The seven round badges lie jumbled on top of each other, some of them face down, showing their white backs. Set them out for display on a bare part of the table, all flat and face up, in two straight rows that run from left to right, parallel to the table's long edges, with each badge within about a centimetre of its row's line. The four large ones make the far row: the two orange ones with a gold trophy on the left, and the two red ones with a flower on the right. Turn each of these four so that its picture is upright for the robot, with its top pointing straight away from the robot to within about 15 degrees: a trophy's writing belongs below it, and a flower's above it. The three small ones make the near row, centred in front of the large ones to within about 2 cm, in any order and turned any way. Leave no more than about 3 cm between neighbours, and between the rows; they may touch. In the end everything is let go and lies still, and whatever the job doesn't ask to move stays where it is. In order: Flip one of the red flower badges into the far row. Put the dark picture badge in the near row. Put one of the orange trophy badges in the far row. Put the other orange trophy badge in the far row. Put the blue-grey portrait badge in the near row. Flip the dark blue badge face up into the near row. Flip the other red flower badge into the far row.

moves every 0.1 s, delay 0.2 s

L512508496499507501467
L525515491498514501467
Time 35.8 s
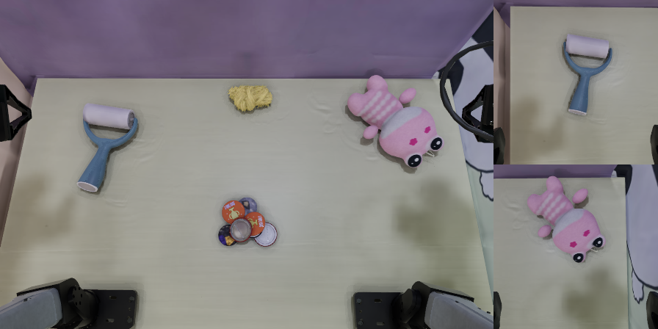C572 R585609300500588547600501498098 L409610304503590544600497499098

L523512492499513501484
L525509491501513501500
L530511491502514501500
L536517488501516501500
L524510491502511501500
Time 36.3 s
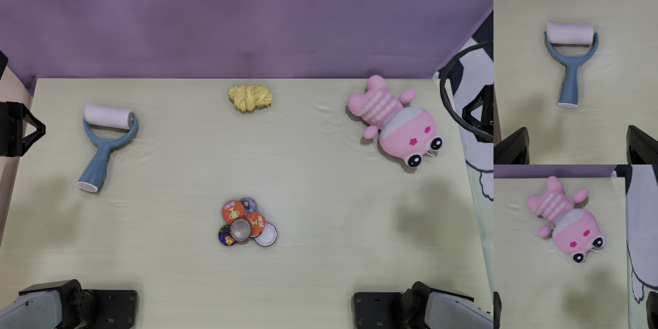C572 R585609300500588547600501498098 L417616300508592539599497485066

L523511491502510501500
L527513491502511501500
L533518488501513501500
L523512491501508501500
L522512491502507500500
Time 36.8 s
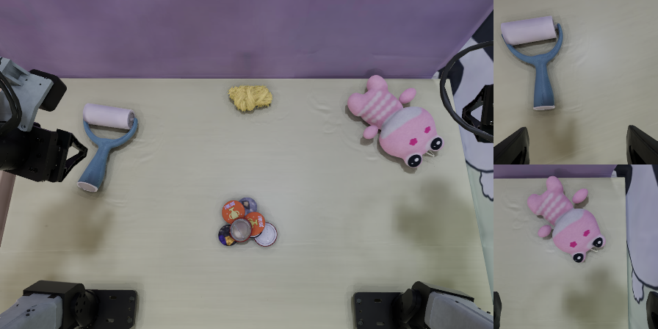C572 R585609300500588547600501498098 L431623296516592536594497466066

L526514491503508500500
L532518488502511500500
L522513491501507500500
L522513492501507500500
L526514492502508500500
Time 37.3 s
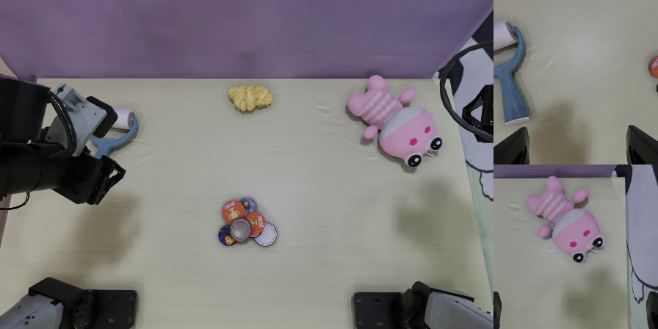C572 R585609300500588547600501498098 L443631291522592533587497450066

L532518488502511500500
L522513491502507500500
L521513492502507500500
L526514492503508499500
L532518489503511499500
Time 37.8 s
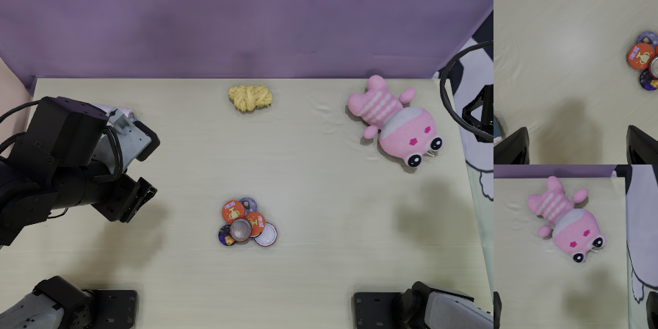C572 R585609300500588547600501498098 L454638286526592529578497437066

L522514491502507500500
L522515492501507500500
L526518492502509500500
L532522489502511500500
L533524487502513500500
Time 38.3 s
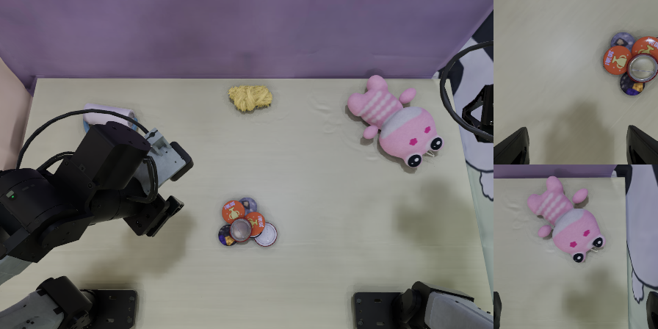C572 R585609300500588547600501498098 L466644282533591527567498426066

L533523488502514500500
L527520490502512500500
L527520489503514500500
L528519489504516499500
L523516490503515500500
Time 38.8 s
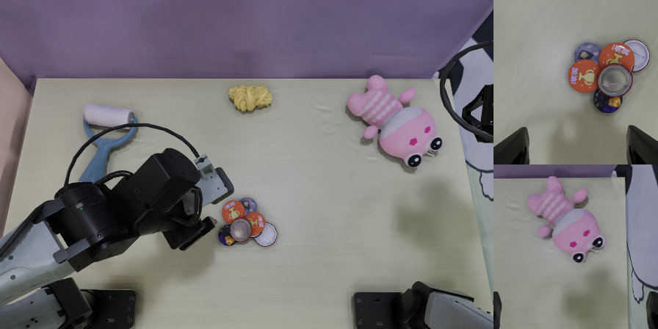C572 R585609300500588547600501498098 L479653277539589523552499415066

L518514490503515500500
L518511491503514499500
L517510491503514498500
L515510491502513499500
L512508491502512498500
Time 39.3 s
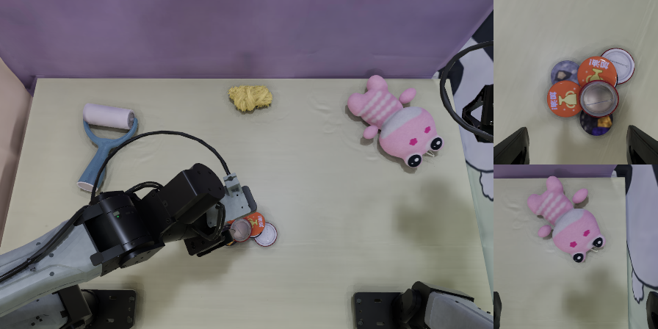C572 R585609300500588547600501498098 L488659275544588520537503407066

L511507492501512498500
L510506492501511498500
L511506493501511498500
L510506492502511498500
L509505492501510499500
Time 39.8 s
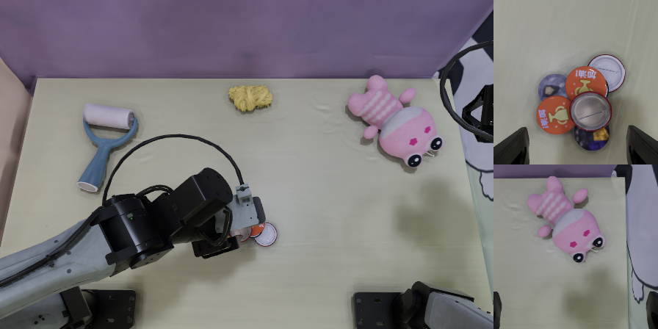C572 R585609300500588547600501498098 L492662274548586517526505403066

L506504493501508499500
L505502495500505499500
L504500496500504499500
L504500496500503499500
L504500496
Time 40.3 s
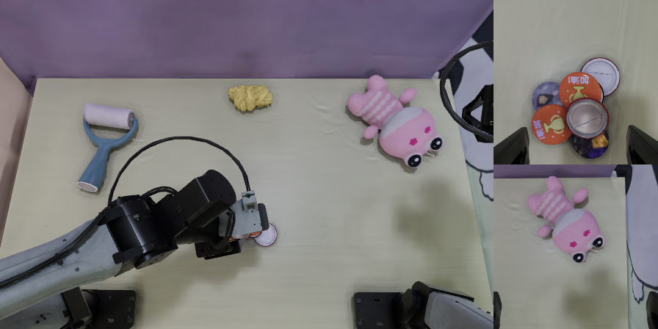C572 R585609300500588547600501498098 L494663273549586515518507402066

L504500496
L503501497
L502501498
hold
hold
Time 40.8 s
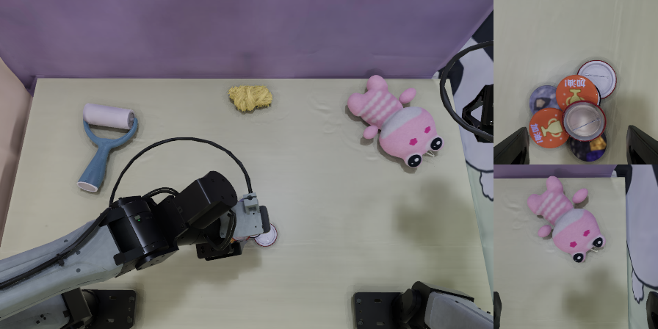C572 R585609300500588547600501498098 L494663272550585514516507402066

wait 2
L501510501498500502500
L503519502497500504500
L503526502496500505500
L503525503496500505500
L502515502498499503500
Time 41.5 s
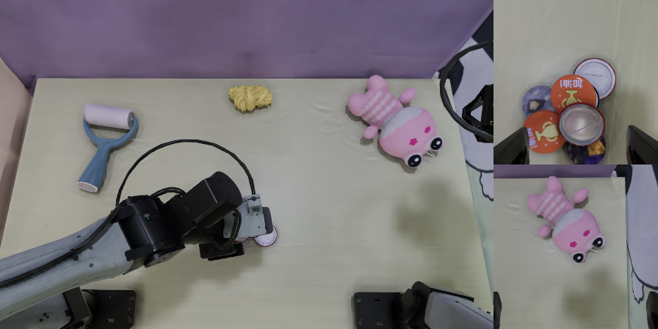C572 R585609300500588547600501498098 L495668272548587512515505401066

L500513502498499503500
L500511502498499502500
L499510502498499503500
L499509501498499503500
L499507501
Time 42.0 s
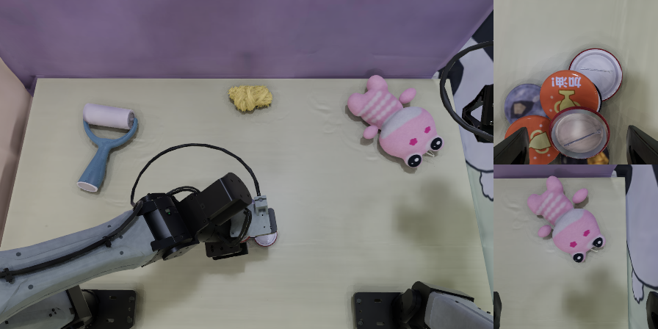C572 R585609300500588547600501498098 L496675271543590508515502401066

L499507501499499502500
L498506501499499502500
L497507501498499503500
L497507501498499503500
L498507501498499503500
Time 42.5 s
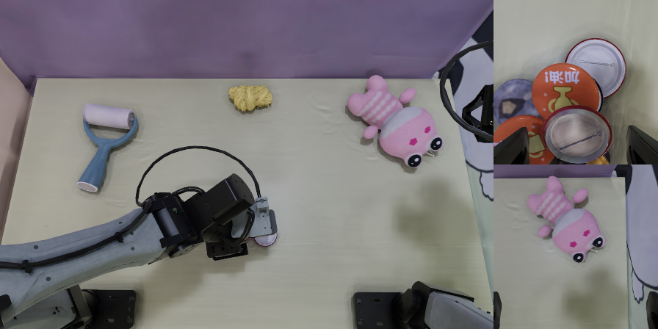C572 R585609300500588547600501498098 L495679271540591506515500401066

L498504501
L499501502
L500498502
L500498502
L500498502
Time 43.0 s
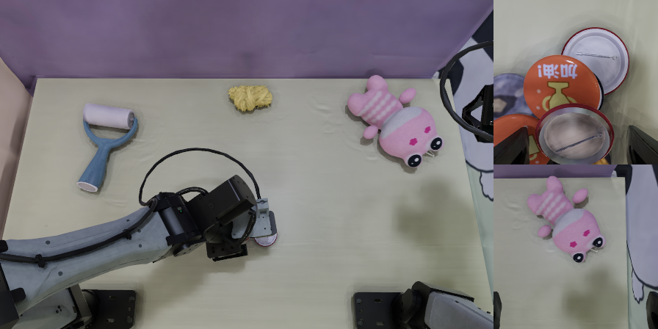C572 R585609300500588547600501498098 L494681271537593505515499401066

L500498502
L500498502
L501498503
L502498503
L502497502
L503497502
L503496502
L503497502
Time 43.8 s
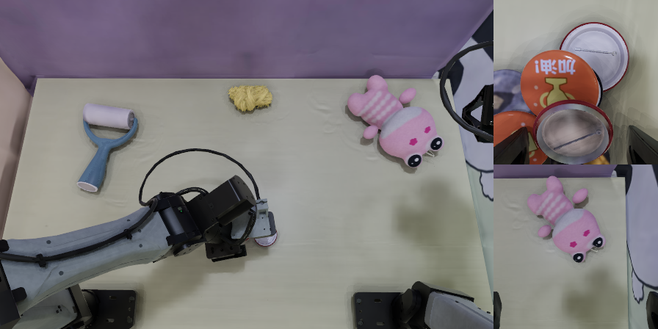C572 R585609300500588547600501498098 L494682270536593504515499401066

L502498501
hold
hold
L500499500500500499495
L500500500500500500495
L500500500500500500490
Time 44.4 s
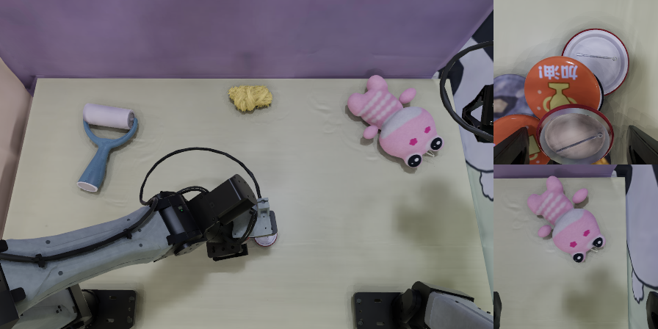C572 R585609300500588547600501498098 L494681271537593505515499401065

L500499500501500500490
L500500501501500500490
L500500501500500500490
L500500501500500500490
L500500500501500500492
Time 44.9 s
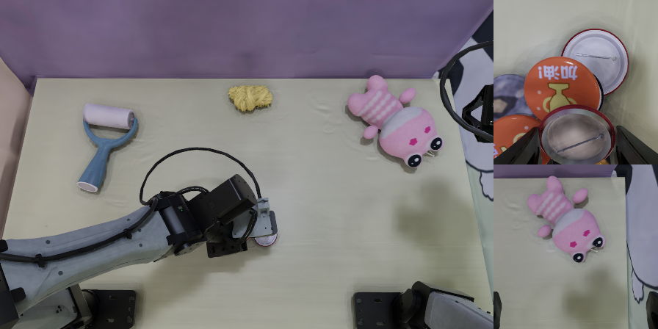C572 R585609300500588547600501498098 L494681271537593505515499401050

L499500499500500500493
L499501500500500500495
L499501501500500500495
R488505497500496507495 L501493501502500498505
R476509495500492514495 L503486502503500496500
